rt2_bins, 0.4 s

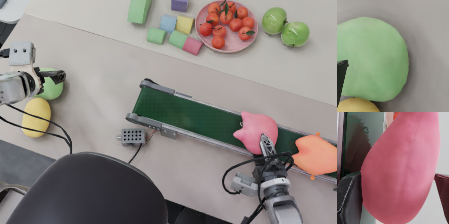R 295 -204 103, 87 41 -27, 25 11 96, 50. L 283 358 101, 57 19 -80, 37 -93 5, 84. Camera 73 -52 733, 33 12 -94, 34 -94 0

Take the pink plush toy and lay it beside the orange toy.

0 128 128 129 128 128 128 188 128 138 124 129 132 139 0
